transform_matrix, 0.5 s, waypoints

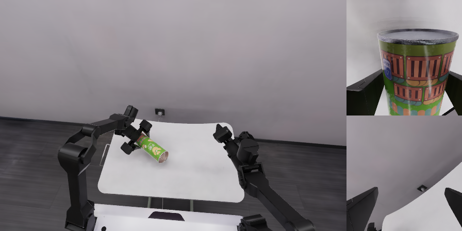R 356 -224 258, 95 22 -24, -5 -62 -78, 86. L 392 150 69, 12 -38 -92, 76 -56 33, 65. Camera -69 -21 890, 62 2 -78, 5 -100 1
right matrix: 0.319 -0.051 0.946 0.356 -0.753 -0.619 0.221 -0.224 0.575 -0.783 -0.236 0.258; gripper: 0.086
left matrix: 0.641 0.758 0.117 0.392 0.735 -0.563 -0.379 0.150 -0.221 0.329 -0.918 0.069; gripper: 0.065

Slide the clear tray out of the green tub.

right matrix: 0.308 -0.046 0.950 0.357 -0.771 -0.597 0.221 -0.222 0.557 -0.801 -0.219 0.256
left matrix: 0.641 0.759 0.113 0.388 0.733 -0.561 -0.384 0.158 -0.228 0.329 -0.916 0.069; gripper: 0.059
